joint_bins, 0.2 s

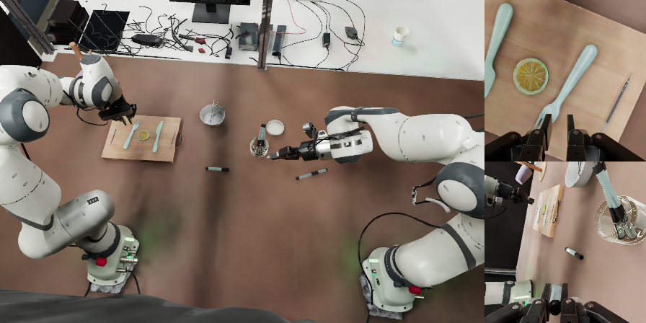R joints 26 11 12 -139 107 133 -73, 360 -70 167, -2 89 -45, 23 -43 -87, 14. L joints 38 17 -32 -129 13 140 154, 518 590 88, -8 -2 -100, -39 92 1, 21. Camera -146 23 1168, 43 3 -90, 8 -100 1

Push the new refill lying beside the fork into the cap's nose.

128 128 128 128 128 128 128 1 140 124 127 121 130 135 161 57
